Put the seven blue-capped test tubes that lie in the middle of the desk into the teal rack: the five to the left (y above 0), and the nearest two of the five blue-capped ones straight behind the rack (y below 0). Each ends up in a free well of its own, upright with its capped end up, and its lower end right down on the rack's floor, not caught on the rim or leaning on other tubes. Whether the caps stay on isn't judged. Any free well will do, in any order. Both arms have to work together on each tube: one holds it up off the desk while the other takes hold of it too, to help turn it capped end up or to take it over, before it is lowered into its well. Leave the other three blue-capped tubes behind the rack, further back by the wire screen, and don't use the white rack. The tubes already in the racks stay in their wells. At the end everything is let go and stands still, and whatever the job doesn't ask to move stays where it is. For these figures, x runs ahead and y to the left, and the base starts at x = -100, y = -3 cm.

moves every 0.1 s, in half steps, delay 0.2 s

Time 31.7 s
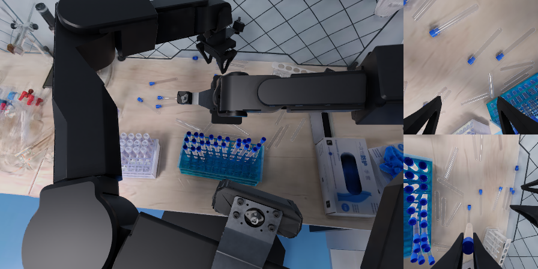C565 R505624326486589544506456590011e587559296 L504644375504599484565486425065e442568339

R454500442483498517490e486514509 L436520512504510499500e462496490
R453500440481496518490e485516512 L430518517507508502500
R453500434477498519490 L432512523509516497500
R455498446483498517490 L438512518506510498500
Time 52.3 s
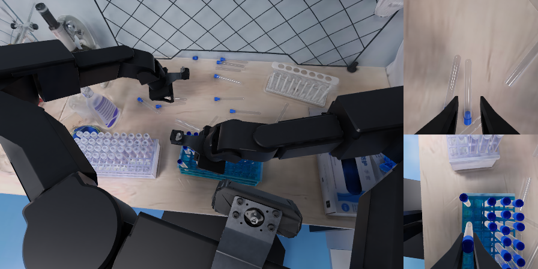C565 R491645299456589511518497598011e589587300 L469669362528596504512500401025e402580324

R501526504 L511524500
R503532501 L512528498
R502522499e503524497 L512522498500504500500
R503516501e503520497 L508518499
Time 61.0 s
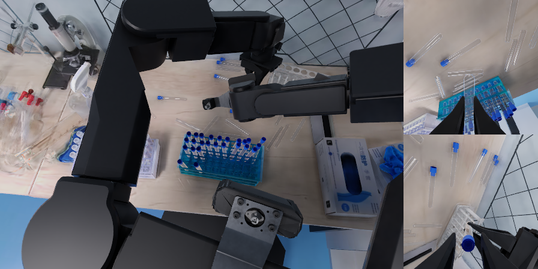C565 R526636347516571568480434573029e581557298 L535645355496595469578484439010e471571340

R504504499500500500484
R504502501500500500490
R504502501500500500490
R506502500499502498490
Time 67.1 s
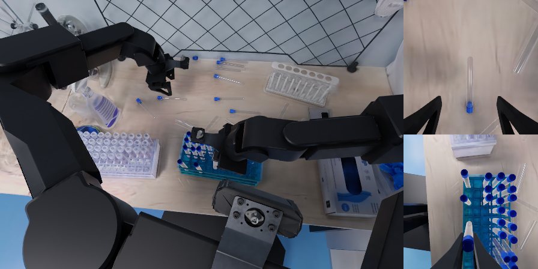C565 R502637297457589510518498598011e601582293 L468660369528596497491499400065e406579327

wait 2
R500506500 L502508499500500500470
R502510499 L502514499500500500470
R502522499499500498490 L508530497500502500483
R501532502 L513540500
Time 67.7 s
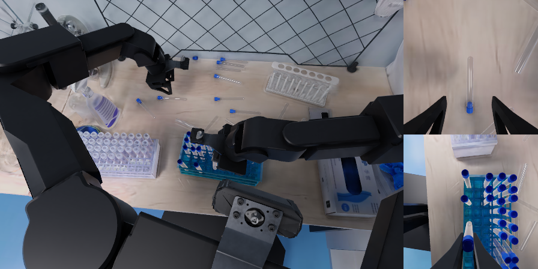C565 R502638296456589510518498598011e601583294 L468661369528596497491499400034e407580327

R501542502 L518548496
R501546502 L518546496
R503530501 L512528498
R503526501 L512522498
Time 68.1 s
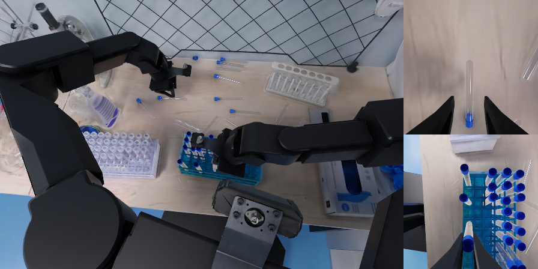C565 R502645297457590510518497598011e600586294 L470670369528596497491500400035e408583329

R501524504 L511518502
R503530501 L512522498
R501522502 L510518498
R501516504 L508514499
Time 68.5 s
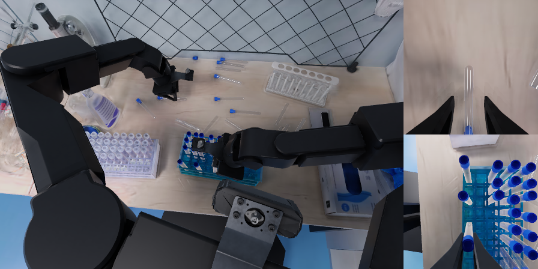C565 R503650296457590510518498598011e600589295 L471674368528596497491500400035e410585330

R501514504 L509512501
R501516502 L509512501
R501514502e501520497 L508512499
R501512502e501518497 L508512499
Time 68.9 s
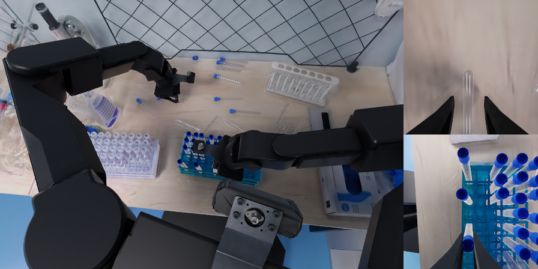C565 R503653297457590510518498598011e599592295 L472676368528596497491500400035e411587330

R501510504 L508510499
R503504508 L508506499
R503502508 L506502500
R503502508 L504500501
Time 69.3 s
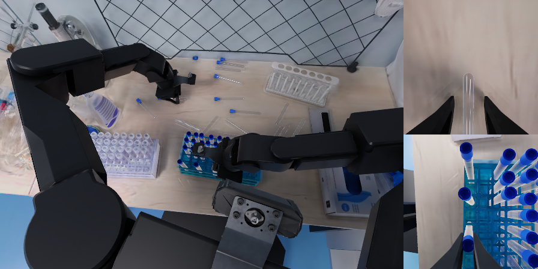C565 R502655296457590509517498598011e599594295 L472678368528596497491500400035e412588331

R503502508 L504500501
R503502508 L504502499
R503502508 L504502499
R502502506
R503502503
hold
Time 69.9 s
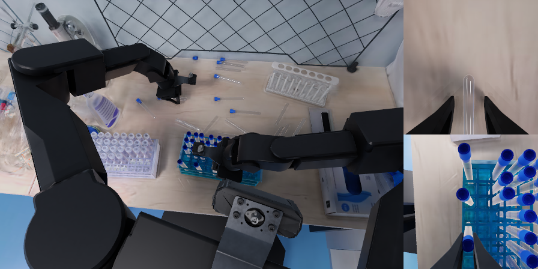C565 R502655296457590510518498598011e599594295 L473678368528596497490500400035e412588331

hold
R501500502499500498520 L500500500501502502465
R501500502499500498520 L500500500501502502465
R501500502500500500517 L502500499500500500479
R499498496 L500498500500500500492
R498498494 L500500500500500500491
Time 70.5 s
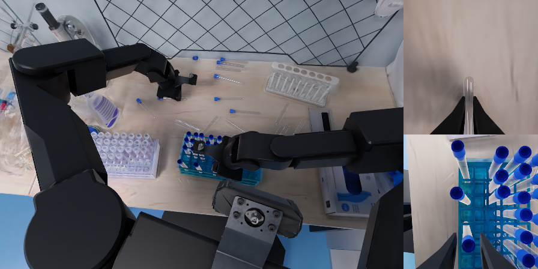C565 R503655298458590510519498598029e599594295 L473678368528596497490500401010e413588331

R498498494 L500498500500500500491
R498498494 L500498500500500500491
R499490498 L500488500
R499482498 L500478500
R499460498 L501448502499492503491
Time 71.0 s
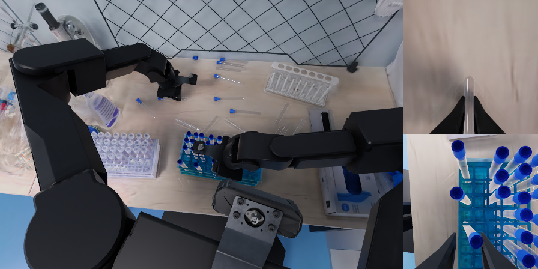C565 R503655298458590510519498598029e599593295 L473678369527596497490500401010e412587331

R498436501 L503420503495486504491
R502424516514498493500 L517414500496482506491
R508428527521496486500 L526426495493478511491
R506440534525492480500e480434509 L548448480490482512491
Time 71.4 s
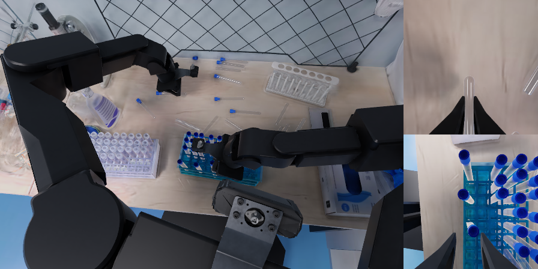C565 R504648298460591511520497598029e599589295 L474666370524597497501496400010e412582331

R507452544528492477500e472436512 L569462479491482510491
R500470534521494486500 L558480479496494506491e526500514
R507476544522498484500 L554484479494494506491e528504513
R516480556525498476500 L560484485492480507491
